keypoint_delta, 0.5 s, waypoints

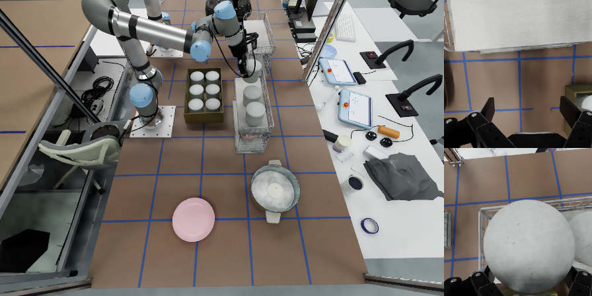R 123 696 849, 37 93 -3, -7 0 -100, 82. L 80 656 1368, 4 100 0, -2 0 -100, 87. Camera 1008, -1 87 49, 100 1 0

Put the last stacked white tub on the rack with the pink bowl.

R500534499497500461502500540 L500500500
